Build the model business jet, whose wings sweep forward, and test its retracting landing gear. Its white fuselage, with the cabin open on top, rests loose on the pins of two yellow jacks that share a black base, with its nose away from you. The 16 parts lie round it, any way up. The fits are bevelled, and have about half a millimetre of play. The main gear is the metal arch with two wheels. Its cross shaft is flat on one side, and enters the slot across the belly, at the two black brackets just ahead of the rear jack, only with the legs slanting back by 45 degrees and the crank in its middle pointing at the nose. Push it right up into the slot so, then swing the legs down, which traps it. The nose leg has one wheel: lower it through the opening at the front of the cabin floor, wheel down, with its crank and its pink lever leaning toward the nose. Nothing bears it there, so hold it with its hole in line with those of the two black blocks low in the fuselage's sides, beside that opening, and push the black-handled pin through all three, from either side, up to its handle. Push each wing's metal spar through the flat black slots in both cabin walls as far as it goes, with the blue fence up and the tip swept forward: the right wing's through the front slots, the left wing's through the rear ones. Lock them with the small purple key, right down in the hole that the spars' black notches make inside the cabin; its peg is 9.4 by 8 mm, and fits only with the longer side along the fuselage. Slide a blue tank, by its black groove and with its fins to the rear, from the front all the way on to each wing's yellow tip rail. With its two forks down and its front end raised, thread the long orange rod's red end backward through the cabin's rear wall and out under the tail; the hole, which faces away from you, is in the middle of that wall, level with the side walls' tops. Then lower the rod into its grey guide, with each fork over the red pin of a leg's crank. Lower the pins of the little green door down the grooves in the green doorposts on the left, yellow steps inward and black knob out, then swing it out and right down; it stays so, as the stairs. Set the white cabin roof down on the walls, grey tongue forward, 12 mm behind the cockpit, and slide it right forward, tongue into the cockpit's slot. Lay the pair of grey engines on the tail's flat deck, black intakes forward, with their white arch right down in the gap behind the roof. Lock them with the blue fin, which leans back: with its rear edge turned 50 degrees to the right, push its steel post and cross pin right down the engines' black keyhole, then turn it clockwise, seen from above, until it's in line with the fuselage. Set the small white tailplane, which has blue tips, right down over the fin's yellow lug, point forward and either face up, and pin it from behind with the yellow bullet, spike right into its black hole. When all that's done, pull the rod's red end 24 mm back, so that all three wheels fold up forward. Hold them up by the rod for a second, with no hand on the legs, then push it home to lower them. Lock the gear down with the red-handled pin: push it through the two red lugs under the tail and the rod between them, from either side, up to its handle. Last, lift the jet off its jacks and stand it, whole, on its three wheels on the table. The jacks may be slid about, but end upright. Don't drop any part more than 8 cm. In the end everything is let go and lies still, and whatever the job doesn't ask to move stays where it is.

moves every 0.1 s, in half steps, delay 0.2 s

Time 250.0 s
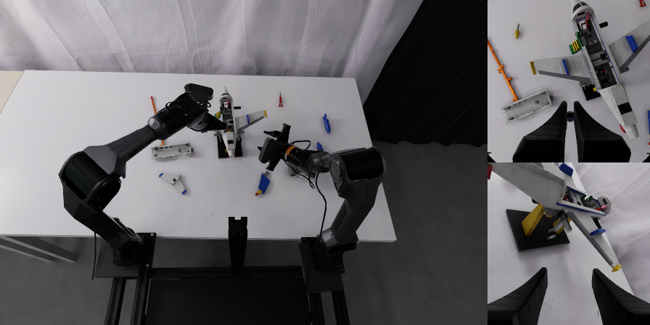C560 R522705389443545569533436569052 L472679388502587550598508483007

L553516559523472492493
L555518557523474492493
L558518552522478491493
L553516543522482491493
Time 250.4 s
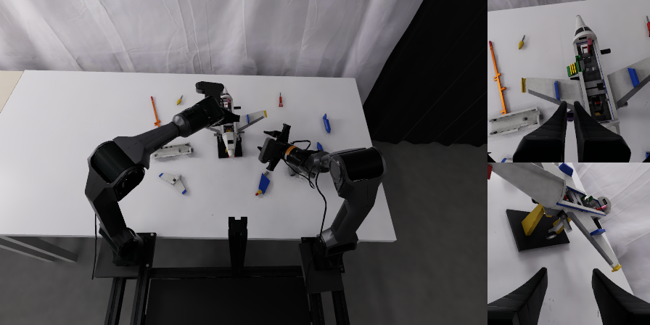C560 R522705389443545569533436569052 L480684398495581559600507498007

L547512534520486489493
L539508526516488490493
L531504519513490493493
L521508509509494496493
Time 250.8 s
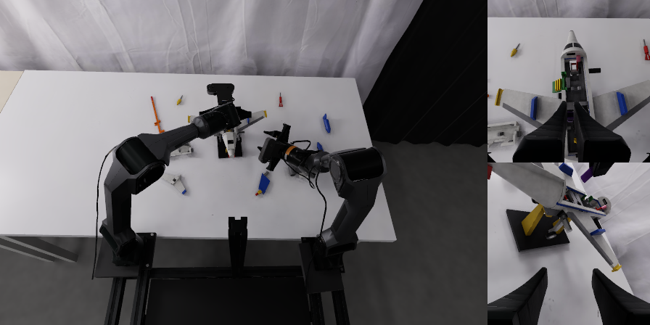C560 R522705389443545569533436569052 L488688405493574567600502507007

L514510505507496496493
L508512500505496497493
L506516499
L503520497
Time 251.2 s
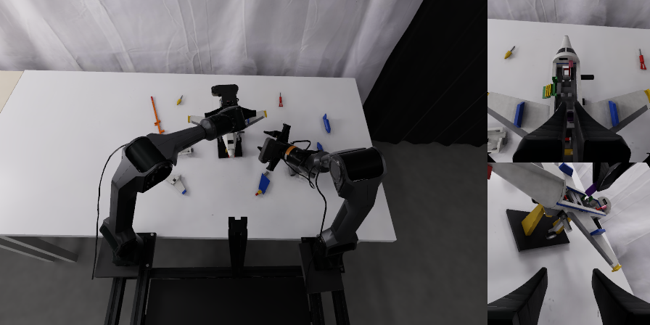C560 R522705389443545569533436569052 L491689407494571570599499510007

L503522495
L503520495
L501512494
L501506494
